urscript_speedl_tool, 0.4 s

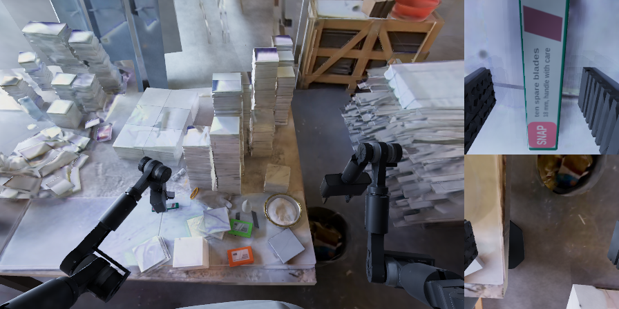R 362 875 492, 0 100 3, 100 0 6, 80. L -313 1004 549, 0 100 0, 15 0 -99, 50. Camera 1029, -2 78 63, 100 3 0

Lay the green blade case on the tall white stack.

speedl(in_tool([0.000, 0.000, 0.000, 0.00, 0.00, 0.00]), a=5) # right
rq_move(0) # right
speedl(in_tool([0.000, -0.001, 0.012, 0.01, 0.00, 0.00]), a=5) # left
rq_move(95) # left
